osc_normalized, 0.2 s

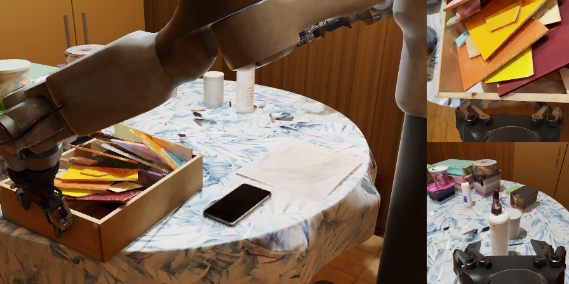R 489 -417 231, 81 32 -49, 38 -93 1, 89. L 595 509 43, 40 -25 -88, -91 -1 -41, 89. Camera -79 995 539, 47 -79 -40, -86 -52 0

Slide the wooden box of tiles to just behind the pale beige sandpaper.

[0.000, 0.000, 0.000, 0.000, 0.000, 0.000, -1.00, 0.000, -0.119, 0.002, 0.001, 0.006, -0.005, -1.00]
